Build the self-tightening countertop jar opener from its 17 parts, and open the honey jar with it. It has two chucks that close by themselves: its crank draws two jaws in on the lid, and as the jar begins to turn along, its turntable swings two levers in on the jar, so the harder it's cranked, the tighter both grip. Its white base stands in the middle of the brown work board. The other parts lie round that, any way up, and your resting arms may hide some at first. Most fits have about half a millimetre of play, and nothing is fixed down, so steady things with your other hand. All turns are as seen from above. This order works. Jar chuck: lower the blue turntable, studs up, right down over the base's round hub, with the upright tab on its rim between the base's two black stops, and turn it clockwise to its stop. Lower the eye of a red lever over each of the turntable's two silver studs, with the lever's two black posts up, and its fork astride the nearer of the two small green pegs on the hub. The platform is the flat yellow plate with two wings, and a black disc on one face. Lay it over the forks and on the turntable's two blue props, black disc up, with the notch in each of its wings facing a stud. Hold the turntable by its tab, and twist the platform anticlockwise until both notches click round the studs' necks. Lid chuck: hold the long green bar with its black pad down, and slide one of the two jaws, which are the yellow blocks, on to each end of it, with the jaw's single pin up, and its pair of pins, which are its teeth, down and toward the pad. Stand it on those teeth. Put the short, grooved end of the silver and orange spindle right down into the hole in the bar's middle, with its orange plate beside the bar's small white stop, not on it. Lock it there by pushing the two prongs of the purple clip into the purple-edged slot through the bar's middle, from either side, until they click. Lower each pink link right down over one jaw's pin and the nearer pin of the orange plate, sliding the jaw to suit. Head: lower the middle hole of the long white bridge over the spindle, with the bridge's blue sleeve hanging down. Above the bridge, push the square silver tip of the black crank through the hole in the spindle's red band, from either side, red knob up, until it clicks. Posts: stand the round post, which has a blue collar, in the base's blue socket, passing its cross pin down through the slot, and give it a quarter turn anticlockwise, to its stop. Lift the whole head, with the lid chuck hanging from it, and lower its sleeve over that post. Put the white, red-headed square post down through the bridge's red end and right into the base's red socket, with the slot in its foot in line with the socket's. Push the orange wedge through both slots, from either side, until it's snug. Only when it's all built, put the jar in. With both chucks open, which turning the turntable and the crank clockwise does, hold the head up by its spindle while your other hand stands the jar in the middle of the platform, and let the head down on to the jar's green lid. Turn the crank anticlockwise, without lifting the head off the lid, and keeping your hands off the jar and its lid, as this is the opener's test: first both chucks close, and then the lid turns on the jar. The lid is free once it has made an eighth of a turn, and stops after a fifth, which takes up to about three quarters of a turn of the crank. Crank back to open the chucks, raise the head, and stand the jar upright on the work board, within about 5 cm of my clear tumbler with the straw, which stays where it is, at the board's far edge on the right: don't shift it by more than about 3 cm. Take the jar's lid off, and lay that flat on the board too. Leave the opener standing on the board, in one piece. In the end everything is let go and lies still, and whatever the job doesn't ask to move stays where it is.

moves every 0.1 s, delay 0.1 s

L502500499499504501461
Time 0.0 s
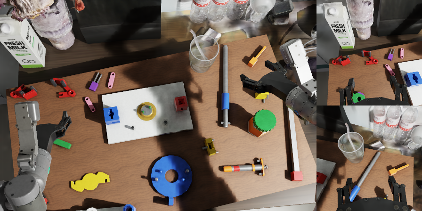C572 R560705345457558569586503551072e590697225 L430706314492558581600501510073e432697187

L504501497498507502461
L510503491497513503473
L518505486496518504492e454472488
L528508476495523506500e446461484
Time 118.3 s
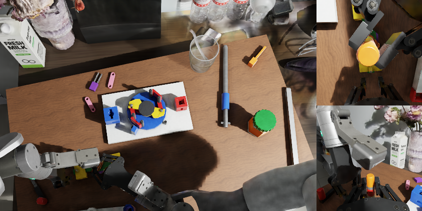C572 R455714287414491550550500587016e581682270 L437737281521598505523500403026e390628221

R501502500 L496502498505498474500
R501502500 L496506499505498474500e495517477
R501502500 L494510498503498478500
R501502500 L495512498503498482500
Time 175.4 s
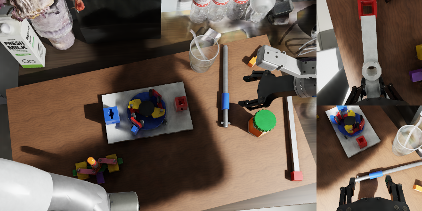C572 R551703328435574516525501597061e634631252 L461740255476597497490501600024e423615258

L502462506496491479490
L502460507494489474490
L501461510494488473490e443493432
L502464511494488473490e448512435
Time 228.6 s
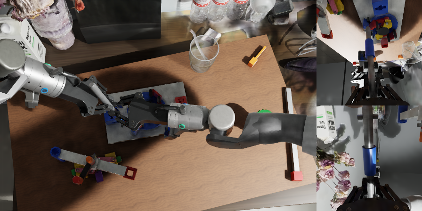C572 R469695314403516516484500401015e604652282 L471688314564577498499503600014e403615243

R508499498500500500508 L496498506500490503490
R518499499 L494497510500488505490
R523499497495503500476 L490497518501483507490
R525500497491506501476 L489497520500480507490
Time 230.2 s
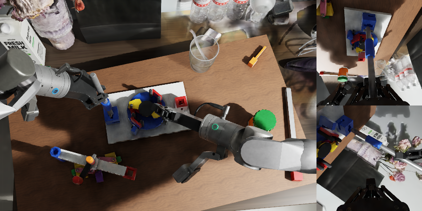C572 R495699318421540546448417482000e622649267 L466693323548585520461501592014e401613240

R513512506473517504500
R511512507473517504500
R507512507474516504500
R507513509474516504500
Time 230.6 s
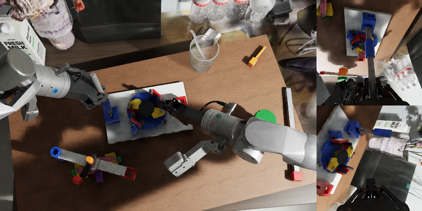C572 R500704320430555545453417529000e621650267 L466692323548585520461501592014e401613240

R505514510474516504500
R503515511474517503500
R498517512473517503500
R495517512473517504500e477521511
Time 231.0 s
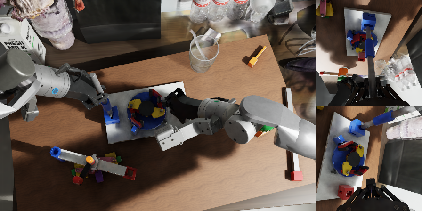C572 R501710324438569537469435569000e616654270 L466692323548585520461501592014e401613240

R489518515474517503500e471524513
R484521514473518503500
R472524517473518503500
R465527521474518502500
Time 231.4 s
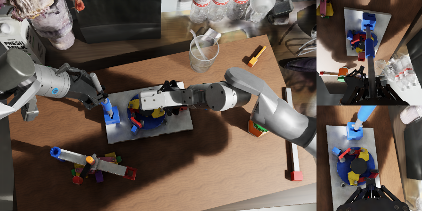C572 R495718329444579523492467594000e602663276 L466692323548585520461501592014e401613240

R453530521478515500500
R446531521481513499500
R451529515487509498500
R461528511493505497500
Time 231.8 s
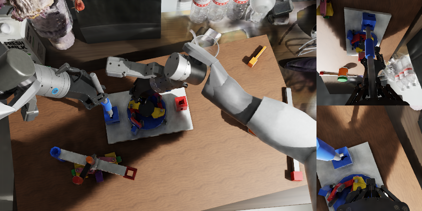C572 R476729337448585510513496599000e576668283 L466692323548585520461501592014e401613240

R480526506497502497500
R493523501
R502515500
R501507497
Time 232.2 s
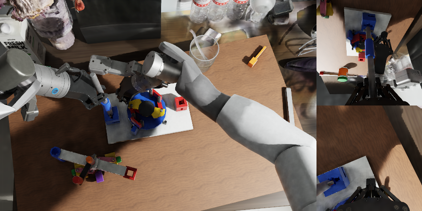C572 R468738339451587509516499599000e562668284 L466692323548585520461501592014e401613240

R501503498
R501503498
R501503498
R501503498
R501502499
hold
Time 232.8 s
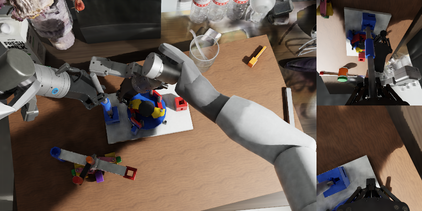C572 R468739339451587509516499599000e562668284 L466692323548585520461501592014e401613240

hold
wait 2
R500503499
R501505499499500501500
R501504499
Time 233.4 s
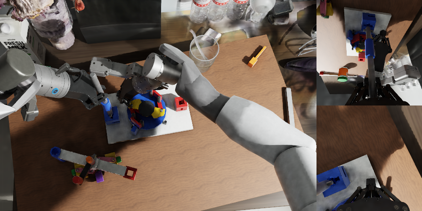C572 R468740339451587508516500599000e562668284 L466692323548585520461501592014e401613240

R500504499
R500505499
R500504499
R499503500
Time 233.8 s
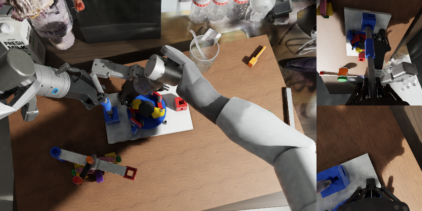C572 R469741338450587507516500599000e562669283 L466692323548585520461501592014e401613240

R499504500
R500506500
R500500500
R500500500500500500500
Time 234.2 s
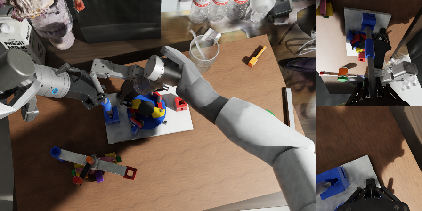C572 R468742338450586508515500599000e561669283 L466692323548585520461501592014e401613240

hold
hold
hold
hold
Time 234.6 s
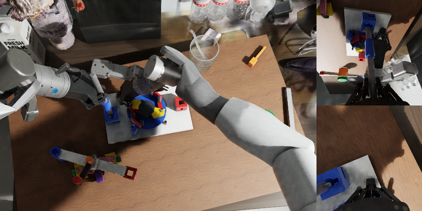C572 R468742338450586508515500599000e561669283 L466692323548585520461501592014e401613240

L501501502500498501490
L501502503499497501490
L503504501
L502506500
L501506500
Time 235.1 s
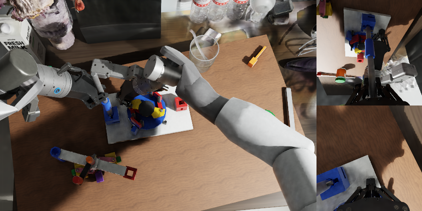C572 R468742338450586508515500599000e561669283 L466694324547586521458501591014e402613240

L501505500
L500505500
L500506500
L500507501
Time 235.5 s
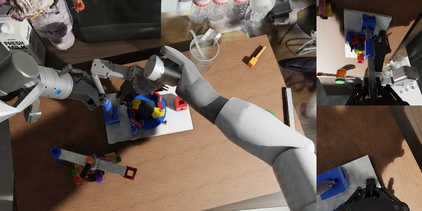C572 R468742338450586508515500599000e561669283 L466695324547586521458501591014e402614240

L500508500
L501506500
L501506500
L501508500
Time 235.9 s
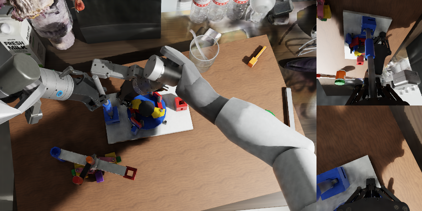C572 R468742338449586508515500599000e561669283 L466698324547586521458501591014e402615241

L500507500
L500507500
L500508500
L500507500
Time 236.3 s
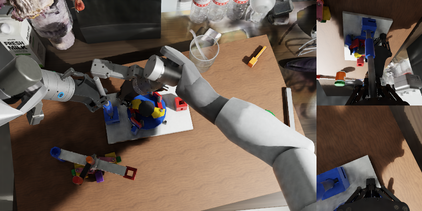C572 R468742338449586508515500599000e561669283 L466700324547586521458501591014e402616241

L500507500
L500508500
L500507500
L500506500
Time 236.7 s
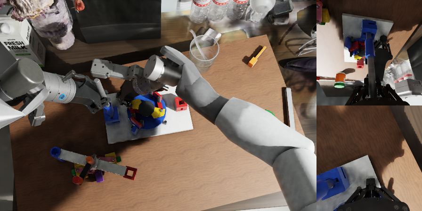C572 R468742338449586508515500599000e561669283 L466702324547586521458501591014e402617242

L500507500
L500507500
L500504500
L500503500
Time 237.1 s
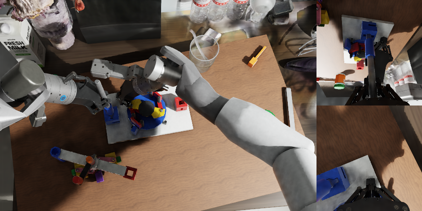C572 R468742338449586508515500599000e561669283 L466704324547586521458501591014e402618242

L500503500
L500503500
L500500500
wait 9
L500500500500491500490
L499500501500482500490
L499500500501480500490
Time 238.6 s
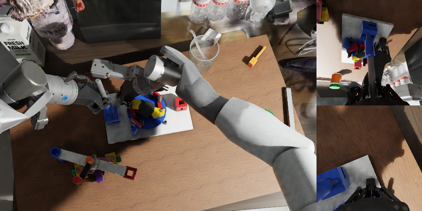C572 R468742338449586508515500599000e561669283 L466704324545586525450501587014e401618241

L499500500501480500490
L499500500501480500490
L499500500500480500490
L500500500500480500490
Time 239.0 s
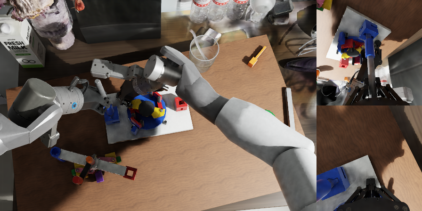C572 R468742338449586508515500599000e561669283 L465704325535586538426501567014e398621237

L500500499501480500490
L500500499501480500490
L500500499500480500490
L500500499500480500490
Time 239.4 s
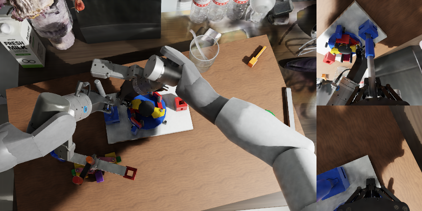C572 R468742338449586508515500599000e561669283 L464704325522586547409501541014e397625237

L500500499501480500490
L501500499501480500490
L501500499500480500490
L501500499500480500490e510509512
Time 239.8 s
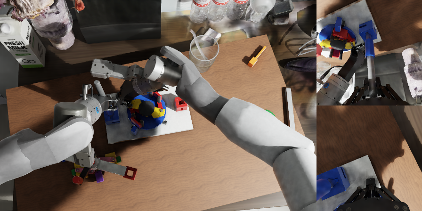C572 R468742338449586508515500599000e561669283 L464704325506586551401501511014e400626240

L501500499500480500490e511509514
L501500499500480499490
L501500500500480500490
L501500499500479500490
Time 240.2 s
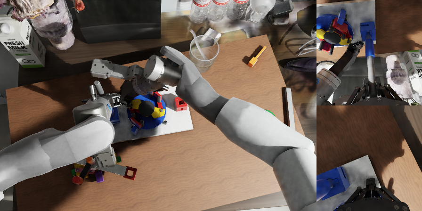C572 R468742338449586508515500599000e561669283 L463704325491586551402501481014e404628246

L501500499500479500490e522488519
L501500500500480499490e523483518
L501499500500480500490
L502500500500488500490
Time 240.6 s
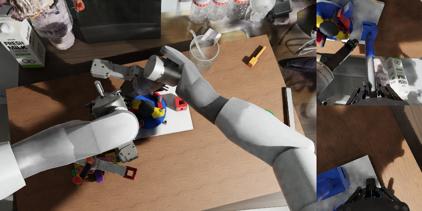C572 R468742338449586508515500599000e561669283 L462704324476586545412501452014e412625253

L502500500
hold
hold
hold
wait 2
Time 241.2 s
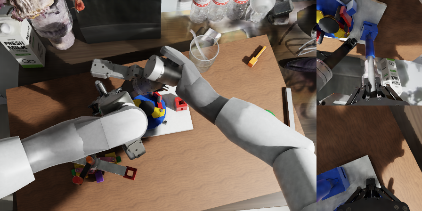C572 R468742338449586508515500599000e561669283 L462704324472586544416500446014e415625255

hold
L502500500500500500514
L502500500500500500512
L501500500500501500509
hold
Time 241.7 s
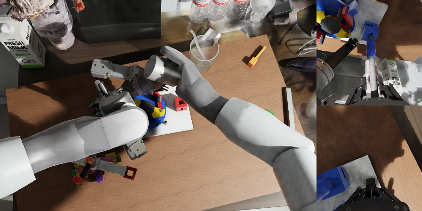C572 R468742338449586508515500599000e561669283 L463704324473586544416501446024e415625256

L498500499
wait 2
L501492497
L504485493
L507474488500499498500e503468497
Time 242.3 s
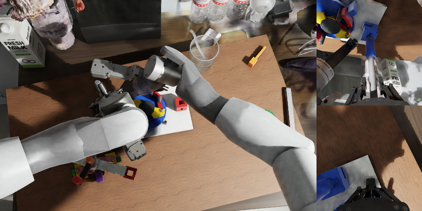C572 R468742338449586508515500599000e561669283 L463702323473586544416501446025e414623255

L509467484500498497500e503461494
R503493499 L502466485498492487500
R506485499 L494472484495486477500
R506470498501500502540 L483476486495482473500
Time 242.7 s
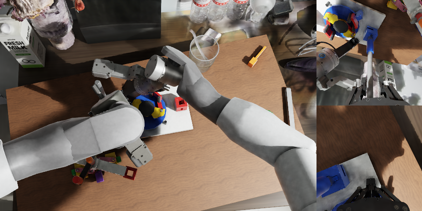C572 R469741338451587508516500599000e564669283 L465691316482591538421510439025e411614250

R506458497501500503540 L481479485495483473500e461498456
R508449483502500507540 L478481485494483473500e465497453
R508444470503501511520 L474479488494483474500
R506455454504502513507 L474482489494482474500
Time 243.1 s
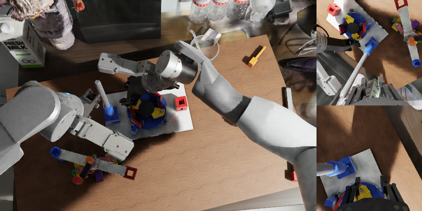C572 R473728335447585509517500599040e573668284 L460684309508595530444529422025e397614234

R503465444504502514500 L473482492494482474500
R497478434503501515500 L473483492494482473500
R494484434503502515500 L472484494494481473500
R486494432502502515500 L472485495493482474500
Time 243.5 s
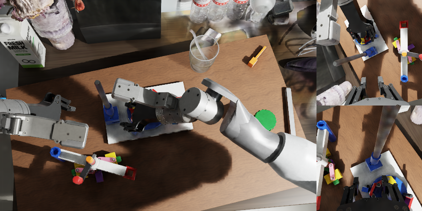C572 R476713312432571516521498598047e591681266 L450676303541587528484537409025e388622213

R481500434502502515500 L473485496493482474500
R472514442502502515500 L473486497494482473500
R465524450502502515500 L473487498494482473500
R474523468500501510500 L474489499493482474500
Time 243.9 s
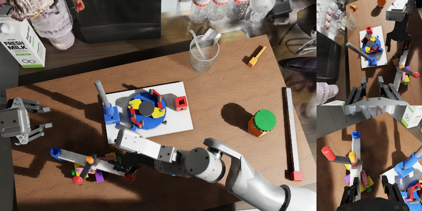C572 R470715292420556522525498597047e595691246 L442670301563570533516530406025e386627200

R485517486499501505500 L476490500492482474500
R488508502 L481494500493485478500
R486506503 L485498501495487482500
R490500504 L491499501496491487500
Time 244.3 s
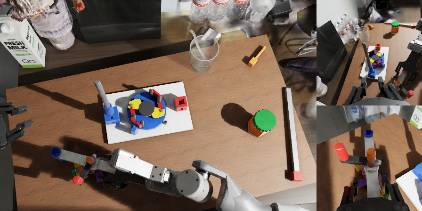C572 R462724283416549523527501596047e593694238 L433664300577545546548508413025e386630189

R495496503 L494501500497493491500
R497495502 L498501500498496496500
R497495502 L500502499
R498497501
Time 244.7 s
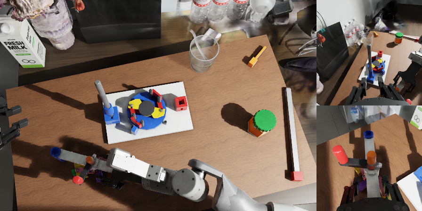C572 R460724284416549523527501596047e591695238 L431664300577538551556500417025e386630186

R499498501
hold
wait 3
R495503503500499500500
R490505506
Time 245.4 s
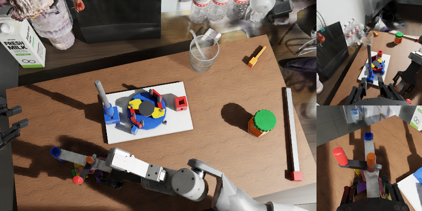C572 R460724284415548523527501596047e590695239 L431664300577538551556499417025e386630186

R491506505500498499500
R492505503
R493505503
R494504501
